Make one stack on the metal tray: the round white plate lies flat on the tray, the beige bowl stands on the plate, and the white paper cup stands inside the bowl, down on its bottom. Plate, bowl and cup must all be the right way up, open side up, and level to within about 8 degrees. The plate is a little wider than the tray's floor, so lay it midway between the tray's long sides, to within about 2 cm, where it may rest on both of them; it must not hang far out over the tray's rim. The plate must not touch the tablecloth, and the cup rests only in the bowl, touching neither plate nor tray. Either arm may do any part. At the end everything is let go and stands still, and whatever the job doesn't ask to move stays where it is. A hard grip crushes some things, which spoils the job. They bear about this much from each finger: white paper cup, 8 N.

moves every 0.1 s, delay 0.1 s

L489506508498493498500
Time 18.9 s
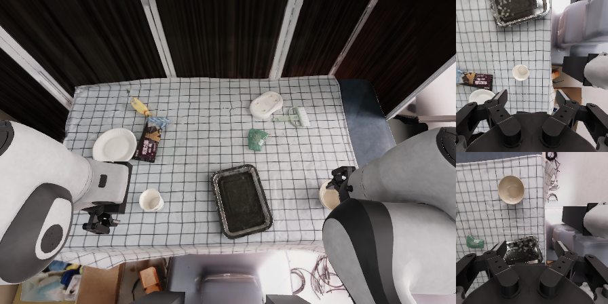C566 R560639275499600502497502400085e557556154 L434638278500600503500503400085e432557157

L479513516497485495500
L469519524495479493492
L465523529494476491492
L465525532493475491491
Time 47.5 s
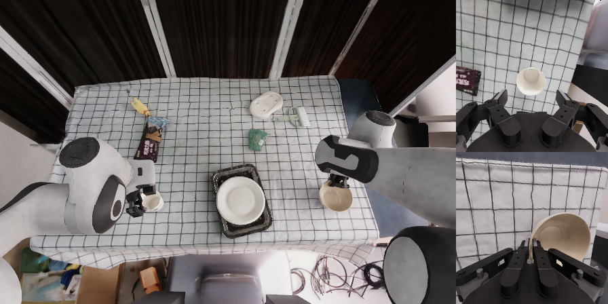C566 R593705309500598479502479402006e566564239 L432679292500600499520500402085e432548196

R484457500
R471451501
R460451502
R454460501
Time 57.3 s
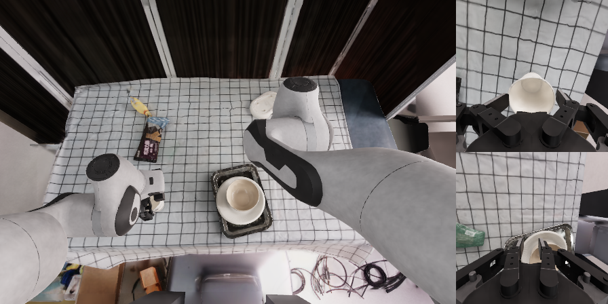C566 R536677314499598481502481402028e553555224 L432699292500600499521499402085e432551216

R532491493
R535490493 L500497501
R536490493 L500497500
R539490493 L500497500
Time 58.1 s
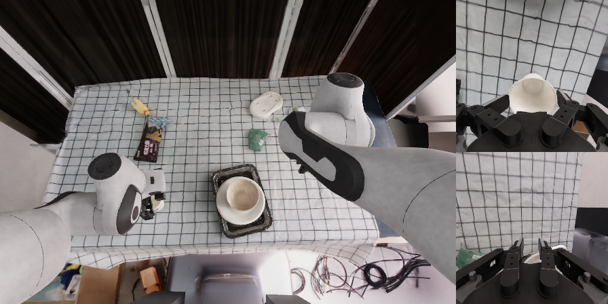C566 R558674314500598481502481402028e557554222 L432700292500600499520499402085e432551217

R517492494 L499498499
R515493494 L499498499
R512493494 L499498498
R511493495 L499499498
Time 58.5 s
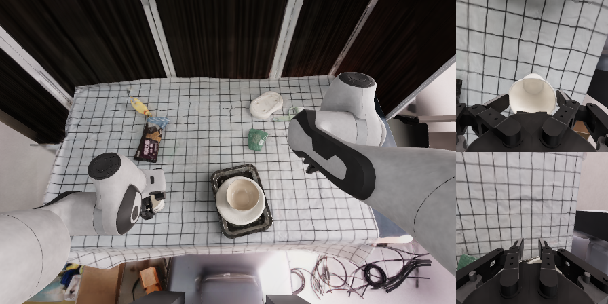C566 R564674314500598481502481402028e558553221 L433699293500600500520500402085e432551217

R510493495 L499500497
R510493495 L499501497
R510493495 L499501497
R507493496 L499501497500500500483
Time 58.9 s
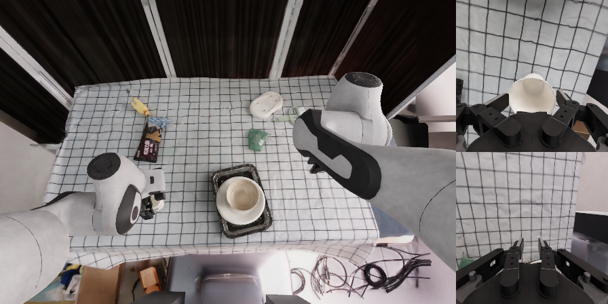C566 R566674314500598481502481402028e559553221 L433699293500600500520500402085e432551216

R504493496 L499501498500500500483
R502493496 L499500499500500500486
R501493496 L499500500500500500495
R501493496
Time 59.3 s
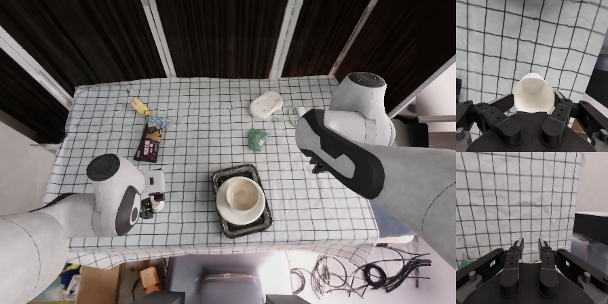C566 R568673314500598481502481402028e559553221 L432699292500600500520500402068e432550216

R500494498
R500496500 L500502501
R500498501 L500502501
L500502501
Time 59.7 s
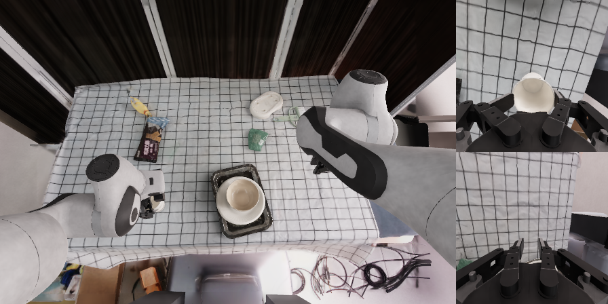C566 R568672313500598479503479402028e559553220 L432699292500600500520500402068e432550216

L500502501
L500502501
L500502501
L500502501
L500502501
L500502501
L500501501
hold
hold
L500501502
L500501502
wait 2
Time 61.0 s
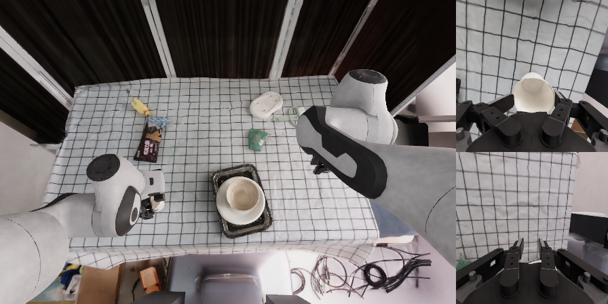C566 R568672312500598479503479402028e559553221 L432699292500600499520499402068e432551216

hold
hold
hold
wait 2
L500499501501500500517
